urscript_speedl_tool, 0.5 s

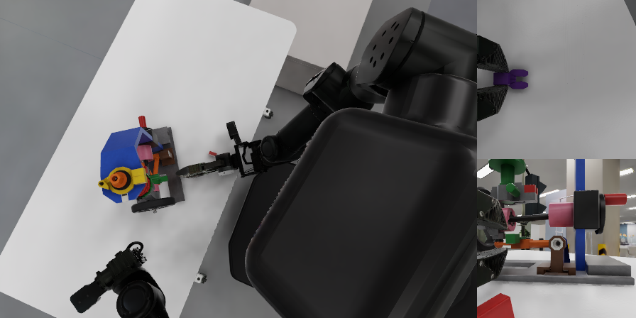R -179 898 113, -97 0 -22, 0 100 0, 25. L -316 940 -162, -19 97 -14, -63 -1 78, 16. Camera 958, 0 98 18, 100 0 0

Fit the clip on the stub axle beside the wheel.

speedl(in_tool([0.000, 0.000, 0.000, 0.00, 0.00, 0.00]), a=5) # right
rq_move(188) # right
speedl(in_tool([-0.019, 0.017, -0.117, -0.26, -0.29, -0.19]), a=5) # left
rq_move(255) # left
